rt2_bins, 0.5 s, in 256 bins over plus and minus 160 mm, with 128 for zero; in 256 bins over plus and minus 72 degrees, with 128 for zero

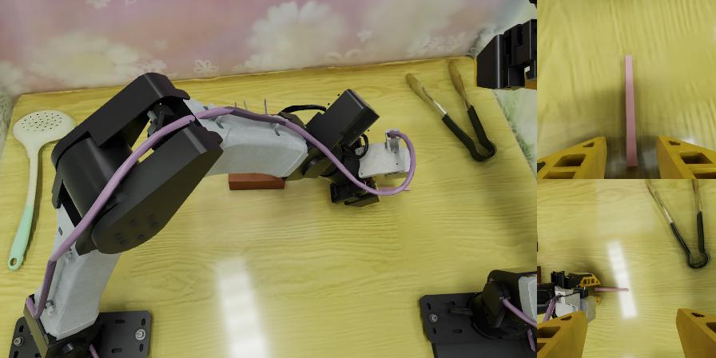R 258 -278 267, 40 12 -91, 0 -99 -13, 59. L 228 -165 24, -2 -69 -72, -100 3 0, 32. Camera -44 45 634, 43 -4 -90, -5 -100 2

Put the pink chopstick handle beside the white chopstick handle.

0 128 128 128 128 128 128 94 128 128 121 129 129 128 167
